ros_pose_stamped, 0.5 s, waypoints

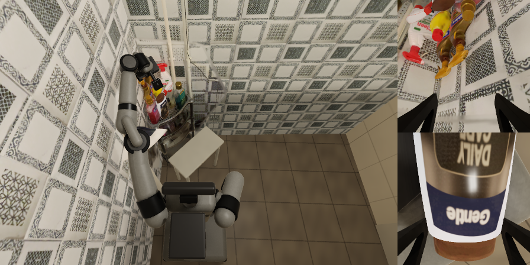R 95 -155 -462, 5 6 -100, 77 -64 0, 77. L 552 228 490, 40 30 -86, -63 78 -2, 59. Camera -158 -35 1229, 47 0 -88, 0 -100 0
right_pose: {position: {x: 0.0947, y: -0.1549, z: -0.4619}, orientation: {x: -0.904, y: -0.426, z: -0.036, w: 0.018}}
right_gripper: {position: 0.0765}
left_pose: {position: {x: 0.5520, y: 0.2279, z: 0.4904}, orientation: {x: -0.322, y: 0.910, z: 0.078, w: 0.250}}
left_gripper: {position: 0.0588}

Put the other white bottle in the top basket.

right_pose: {position: {x: 0.0860, y: -0.1543, z: -0.4579}, orientation: {x: -0.912, y: -0.407, z: -0.040, w: 0.017}}
right_gripper: {position: 0.0362}
left_pose: {position: {x: 0.5521, y: 0.2278, z: 0.4902}, orientation: {x: -0.321, y: 0.910, z: 0.077, w: 0.250}}
left_gripper: {position: 0.0600}
